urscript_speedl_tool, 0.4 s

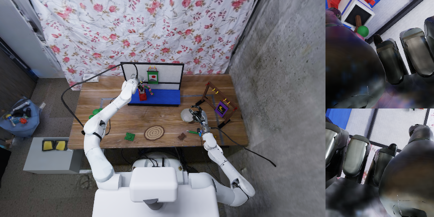R 226 1127 619, -81 -25 53, -42 -39 -82, 31, tips 1 -151 239, 2 -190 240, 9 -149 145, 31 -152 139, 49 -153 126. L -159 1141 818, 0 100 0, -14 0 99, 61, tips -38 138 229, -39 212 227, -17 158 128, 3 162 122, 21 171 111. Camera 1379, 1 88 48, 100 -1 0

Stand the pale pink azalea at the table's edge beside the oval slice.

speedl(in_tool([0.002, -0.001, -0.001, -0.01, 0.01, -0.01]), a=5) # right
rq_move(164) # right
set_thumb([0.000, 0.000, 0.000]) # right
set_index([0.000, 0.000, 0.000]) # right
set_middle([0.000, 0.000, 0.000]) # right
set_ring([0.000, 0.000, 0.000]) # right
set_little([0.000, 0.000, 0.000]) # right
speedl(in_tool([0.004, 0.001, 0.015, 0.00, 0.00, 0.00]), a=5) # left
rq_move(89) # left
set_thumb([0.000, 0.000, 0.000]) # left
set_index([0.000, 0.000, 0.000]) # left
set_middle([0.000, 0.000, 0.000]) # left
set_ring([0.000, 0.000, 0.000]) # left
set_little([0.000, 0.000, 0.000]) # left
